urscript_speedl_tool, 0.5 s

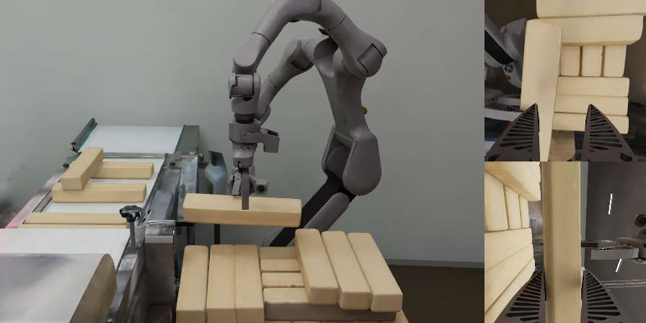R -22 702 1525, -9 -5 -99, 1 -100 5, 67. L 8 635 1435, 0 100 8, 2 8 -100, 90. Camera 876, 0 34 94, 100 0 0

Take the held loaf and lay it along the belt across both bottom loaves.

speedl(in_tool([-0.047, 0.060, -0.087, 0.02, -0.10, 0.00]), a=5) # right
rq_move(121) # right
speedl(in_tool([0.061, 0.080, 0.010, -0.14, -0.03, -0.57]), a=5) # left
rq_move(67) # left
